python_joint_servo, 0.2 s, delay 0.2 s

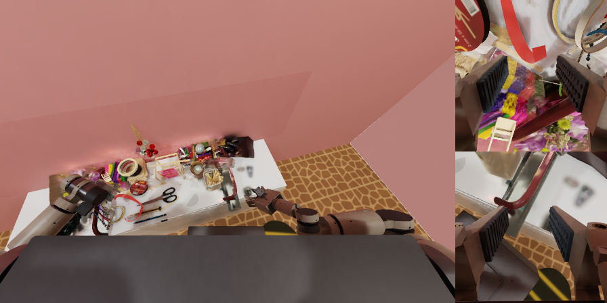R joints 132 -77 -7 106 4 -71 -118, 344 -111 165, 44 37 -82, 64 -76 0, 40. L joints -83 -68 111 -110 0 87 97, 361 575 88, 15 21 -97, -84 55 0, 46. Base. Head 0 58. Camera 129 -2 878, 53 -1 -85, 0 -100 0
right.servo_j([2.299, -1.352, -0.115, 1.842, 0.068, -1.232, -2.051])
right.gripper.move(0.040)
left.servo_j([-1.453, -1.190, 1.931, -1.912, -0.008, 1.526, 1.697])
left.gripper.move(0.046)
base.move(0.000, 0.000, 0.000)
head.move(0.000, 1.011)

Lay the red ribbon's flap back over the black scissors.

left.servo_j([-1.459, -1.147, 1.919, -1.811, -0.103, 1.407, 1.799])
left.gripper.move(0.044)
base.move(0.000, 0.000, 0.001)
